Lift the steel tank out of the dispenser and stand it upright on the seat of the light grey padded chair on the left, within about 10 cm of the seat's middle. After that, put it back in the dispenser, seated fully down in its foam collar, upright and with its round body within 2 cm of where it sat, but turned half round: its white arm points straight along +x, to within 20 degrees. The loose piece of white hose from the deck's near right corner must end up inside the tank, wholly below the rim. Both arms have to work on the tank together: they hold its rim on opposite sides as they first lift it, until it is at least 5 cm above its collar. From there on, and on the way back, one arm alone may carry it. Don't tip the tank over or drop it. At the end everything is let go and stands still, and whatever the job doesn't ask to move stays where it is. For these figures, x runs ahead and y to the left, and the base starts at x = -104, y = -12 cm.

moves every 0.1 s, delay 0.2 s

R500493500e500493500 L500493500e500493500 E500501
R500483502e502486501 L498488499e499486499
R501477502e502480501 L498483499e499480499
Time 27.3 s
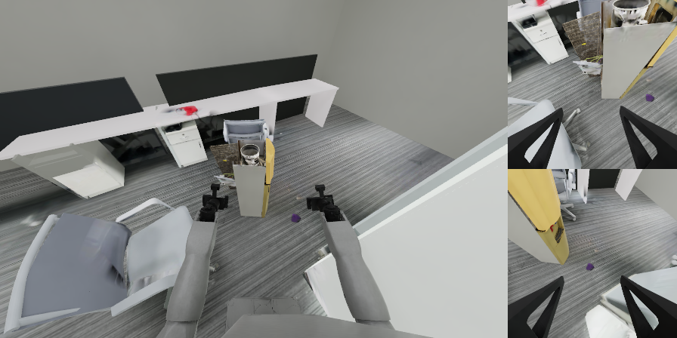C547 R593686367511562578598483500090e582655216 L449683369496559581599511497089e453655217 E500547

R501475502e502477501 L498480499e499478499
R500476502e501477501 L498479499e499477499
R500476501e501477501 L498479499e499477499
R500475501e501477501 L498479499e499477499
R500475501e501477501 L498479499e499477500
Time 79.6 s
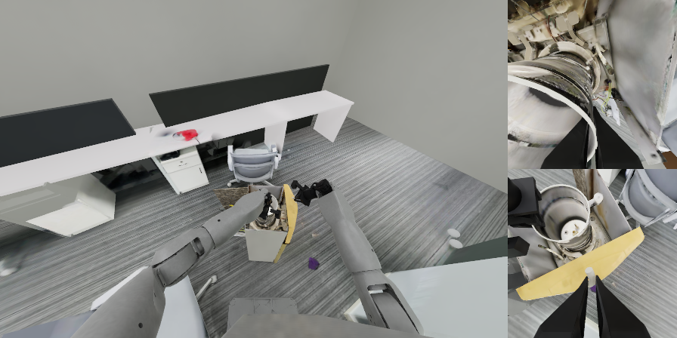C547 R559688356457587526551500586012e588649235 L510713341499600498465498406010e438635265 E500547

L499502497499500500504
L499502497
L499502498
L499502499
L500489499
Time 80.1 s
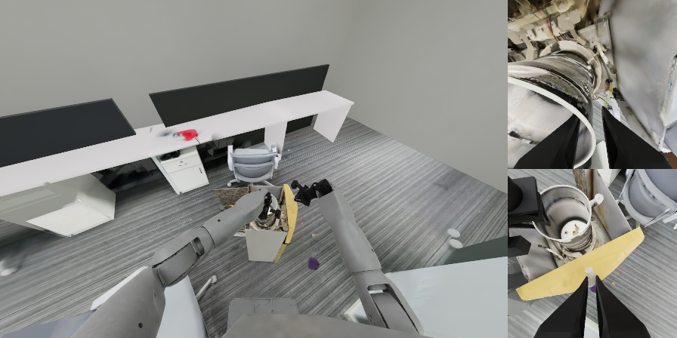C547 R559688356457587526551500586012e588649235 L510713341499600498465498406033e438635265 E500547

L500476499
L499459501
L494449504
L474457499
L457471492
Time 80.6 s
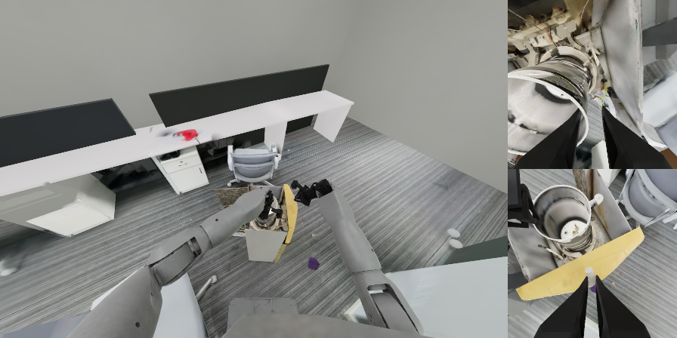C547 R559688356457587526551500586012e588649235 L510701338499600495464495407033e432633265 E500547

R486502502 L441489483e441485486
R472503503 L435500477e439483481
R453504505500500501500 L435499477
R440504507501500502500 L435494480
R436502509 L437494480
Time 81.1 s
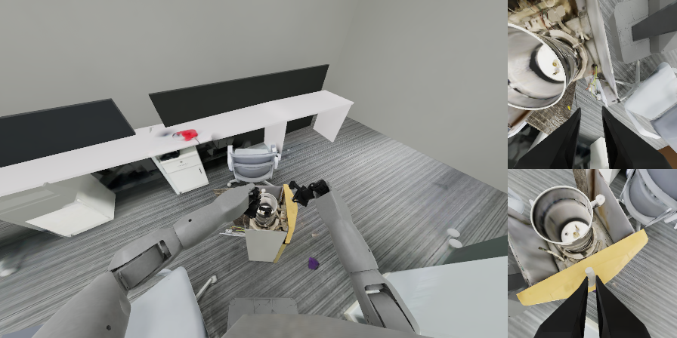C547 R554689356458587525551500586012e584650235 L492692333500600496464497407033e413627261 E500547

R437502509501500503500 L439496479
R439503509 L451499481e460479479
R441503509 L461499485e468481484
R450501508 L478499493
R459500507501500502500 L492498500
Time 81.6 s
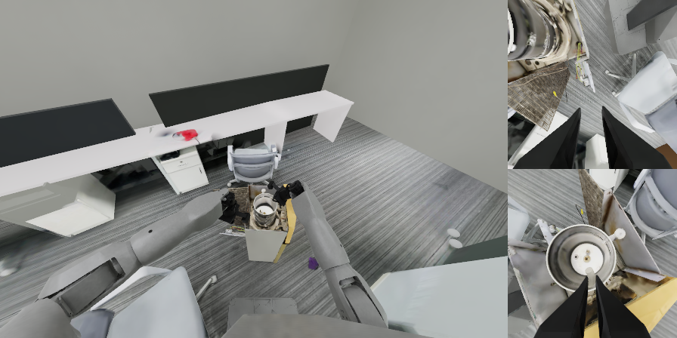C547 R522692359455586526551500586012e567650238 L463690322499600496465495406033e392619249 E500547

R480499506
R494500503
R503500502
R505501503
R503500502
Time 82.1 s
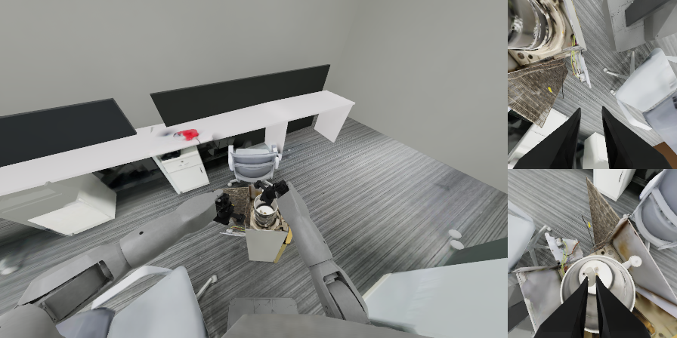C547 R509692360453584526550501587012e558649240 L461689323499600497466497406033e388617247 E500547

hold
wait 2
R498510502
R497518503
R494530504
R493536504
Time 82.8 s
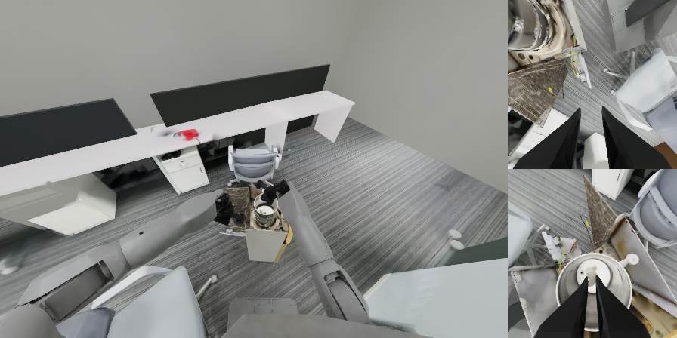C547 R511694361454585527551500586012e558649241 L461689323499600497466497406033e388617247 E500547

R488538503e495497510
R488537502e498496511
R493534501
R498532501
R499530500
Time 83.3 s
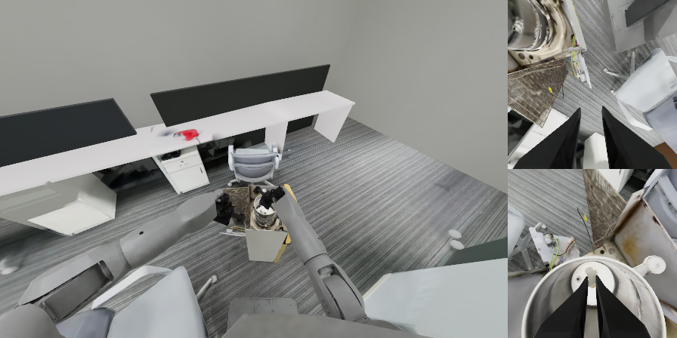C547 R507712363455585526550500587012e556647244 L461689323499600497466497406033e388617247 E500547

R498530500
R496524499e503497510
R495519499e505497510
R498513500
R502510503
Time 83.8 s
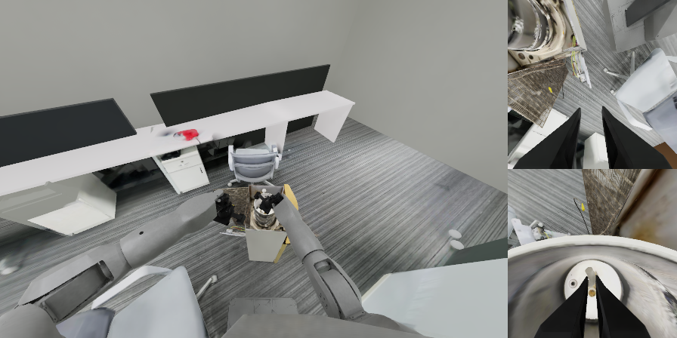C547 R507725363454585526551501586012e555646247 L461689323499600497466497406033e388617247 E500547

R502506501
R499503500
R498501499
hold
hold
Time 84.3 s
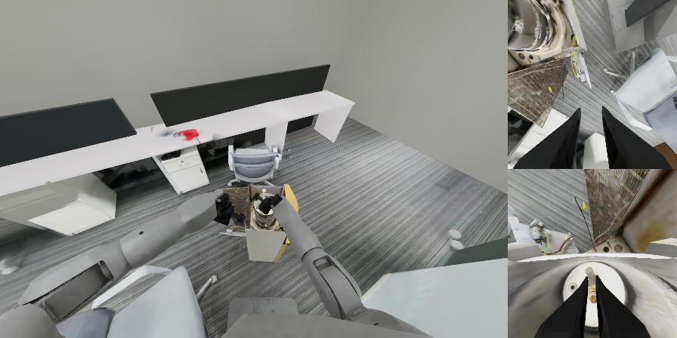C547 R507728363454585526550501586012e555645249 L461689323499600497466497406033e388617247 E500547

R499502499
R499502499
hold
R499501500499499500514
R500501500499499500513
R501500502500500500509
R500500501
hold
R499502499
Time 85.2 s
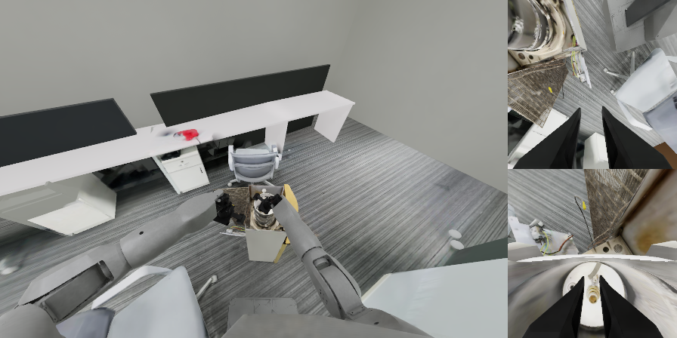C547 R507728363454585526550501586024e556645249 L461689323499600497466497406033e388617247 E500547

R500492500
R500483500
R500470501
R502465501
R503461499e519505493
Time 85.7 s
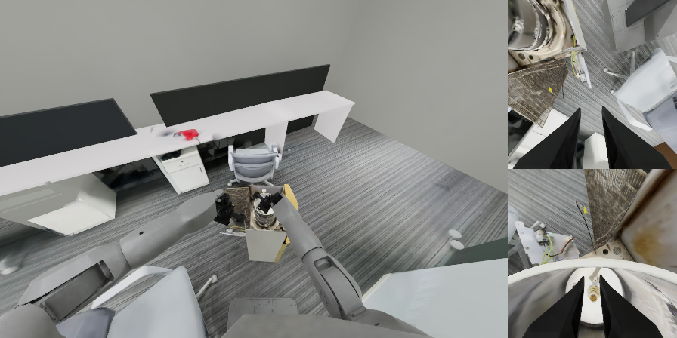C547 R506722364453584526550501586024e556646248 L461689323499600497466497406033e388617247 E500547

R504460497e521505495
R509453497
R512448498
R523451493
R532457489
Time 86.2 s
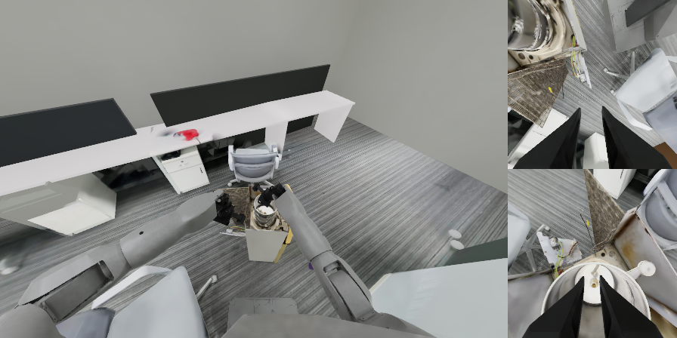C547 R507700363453584525550502587024e564647246 L461689323499600497466497406033e388617247 E500547

R546476481
R556490477
R560498475e533508470
R559500474e529506469
R544499479
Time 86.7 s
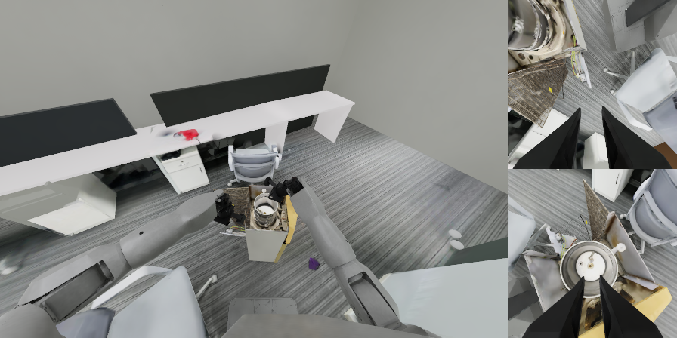C547 R528683356453584526550501587024e581649239 L461689323499600497466497406033e388617247 E500547

R531499481
R516500489
R506502495
R500502499
hold
